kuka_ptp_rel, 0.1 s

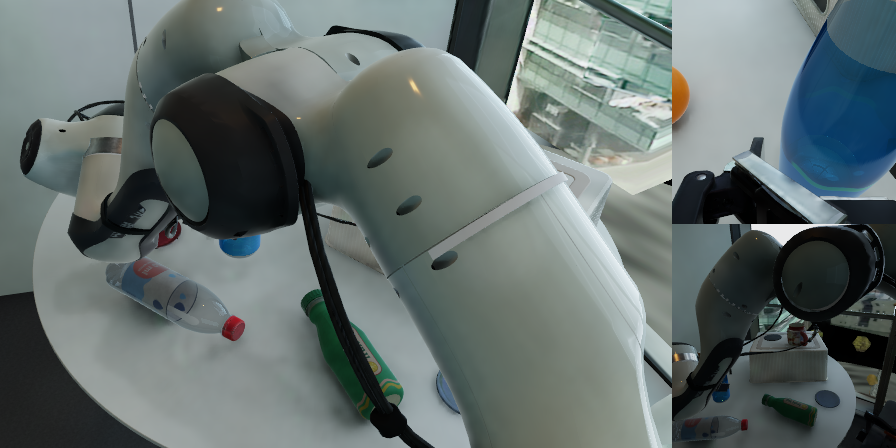R joints 33 59 0 -74 -59 111 -53, 690 222 69, 38 -71 -59, -87 -48 2, 88. Camera -123 217 702, 77 -14 -62, -12 -99 8

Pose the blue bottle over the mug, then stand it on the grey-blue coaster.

PTP_REL {A1 -0.04, A2 0.00, A3 0.02, A4 -0.01, A5 -0.05, A6 0.01, A7 0.00}
